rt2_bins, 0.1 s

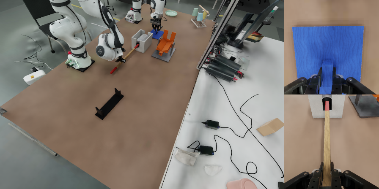R 321 -350 62, 3 71 -70, 100 -4 1, 17. L 372 339 32, 0 0 -100, -100 2 0, 23. Camera 854 -1140 861, -21 54 -82, 89 45 7

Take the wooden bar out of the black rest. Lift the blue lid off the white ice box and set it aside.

0 128 130 128 128 128 128 254 128 128 128 128 128 128 254
